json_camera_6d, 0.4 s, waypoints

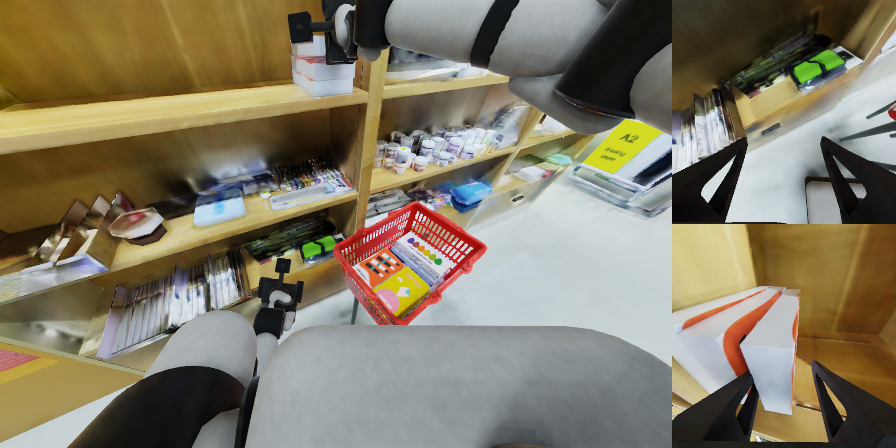R -9 -443 475, -27 -51 82, -6 -84 -55, 59. L -182 203 688, -12 -9 99, 98 14 13, 89. Base. Camera 138, 0 -70 -72
{"right": {"position": [-0.009, -0.443, 0.475], "rotation": [-0.961, 0.199, -0.192, -0.064, -0.836, -0.545], "gripper": 0.059}, "left": {"position": [-0.182, 0.203, 0.688], "rotation": [0.151, -0.986, -0.071, 0.981, 0.140, 0.131], "gripper": 0.089}, "base": [0.000, 0.000, 0.000]}

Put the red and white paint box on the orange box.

{"right": {"position": [-0.011, -0.454, 0.470], "rotation": [-0.961, 0.196, -0.195, -0.126, -0.939, -0.320], "gripper": 0.085}, "left": {"position": [-0.182, 0.203, 0.688], "rotation": [0.150, -0.986, -0.070, 0.982, 0.140, 0.130], "gripper": 0.089}, "base": [0.000, 0.000, 0.000]}
